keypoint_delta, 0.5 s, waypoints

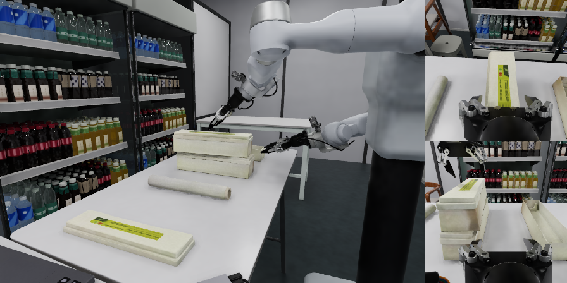R 220 267 1052, -87 35 34, 36 -1 93, 85. L 0 162 1029, -62 75 25, 35 -3 94, 86. Camera 353, 0 21 98, 100 1 0

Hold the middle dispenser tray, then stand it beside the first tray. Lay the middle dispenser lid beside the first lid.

R451467418500504491501507500 L500500500502500504499500496
